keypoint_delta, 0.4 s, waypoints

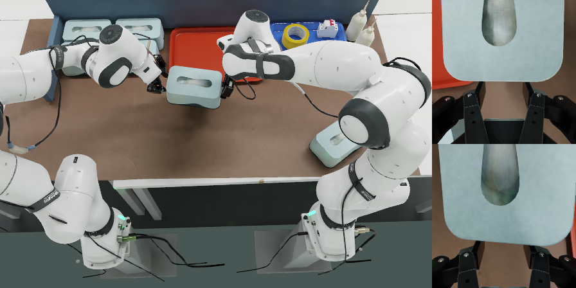R 30 1049 720, -26 96 -9, 12 13 98, 52. L -192 1045 752, 30 94 18, -14 23 -96, 54. Camera 1175, 0 90 43, 100 0 0

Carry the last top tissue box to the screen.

R434499507488492489482497497 L489502477516496494511495503
